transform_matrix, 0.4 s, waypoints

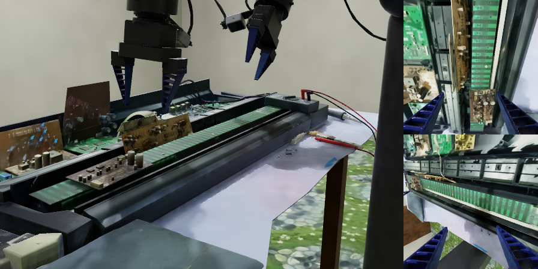R 353 -179 173, 6 63 -78, 8 -78 -62, 77. L 382 179 144, 5 4 -100, -100 -3 -5, 83. Camera -155 822 314, 53 -81 -26, -84 -54 0
right matrix: 0.995 0.078 0.056 0.353 0.026 -0.780 0.626 -0.179 0.092 -0.621 -0.778 0.173; gripper: 0.077
left matrix: 0.028 -0.998 0.048 0.382 -0.999 -0.026 0.040 0.179 -0.039 -0.049 -0.998 0.144; gripper: 0.083

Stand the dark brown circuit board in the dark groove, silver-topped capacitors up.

right gripper: 0.078
left matrix: 0.041 -0.996 0.077 0.349 -0.999 -0.041 0.008 0.287 -0.004 -0.077 -0.997 0.108; gripper: 0.084
